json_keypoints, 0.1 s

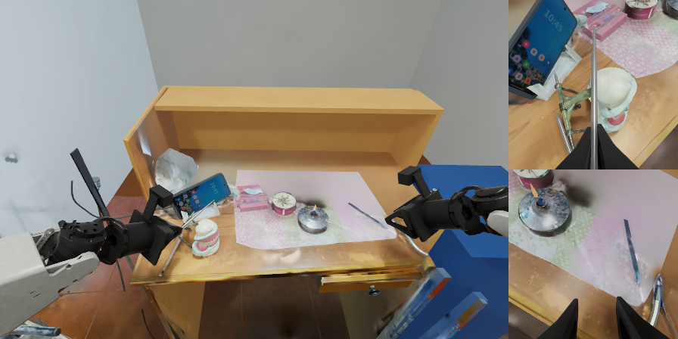R 553 -269 130, 59 32 -74, 53 -85 6, 31. L 524 237 115, 65 -45 -61, -60 -80 -5, 5. Base. Camera 155 61 577, 79 0 -61, 0 -100 0
{"right": {"points": [481.7, -307.2, 218.6, 539.7, -247.7, 128.3, 566.5, -290.8, 131.4]}, "left": {"points": [445.8, 291.1, 188.3, 516.3, 226.9, 114.4, 531.4, 247.1, 115.5]}, "base": [0.0, 0.0, 0.000]}

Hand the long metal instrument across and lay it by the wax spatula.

{"right": {"points": [478.6, -319.3, 212.2, 539.5, -262.7, 121.8, 563.9, -309.0, 124.4]}, "left": {"points": [441.6, 308.0, 186.7, 517.7, 252.5, 111.7, 528.4, 269.4, 112.7]}, "base": [-0.2, 0.0, 0.000]}
